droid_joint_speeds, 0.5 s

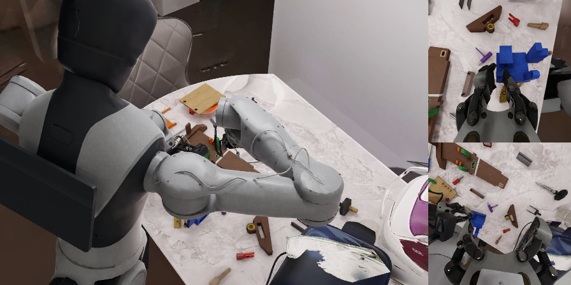R joints 14 -22 -7 -133 -3 50 68, 360 -211 246, 37 7 -93, 28 -96 4, 121. L joints 60 -69 -36 -97 54 -44 -43, 270 -95 96, -13 -78 -61, -99 11 7, 13. Camera -613 -669 1398, 60 35 -72, 50 -87 0

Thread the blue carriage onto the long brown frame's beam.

[0.00, 0.00, 0.00, 0.00, 0.00, 0.00, 0.00, 0.00, -0.66, -0.07, 0.24, 0.33, -0.67, -0.05, -0.59, 1.00]
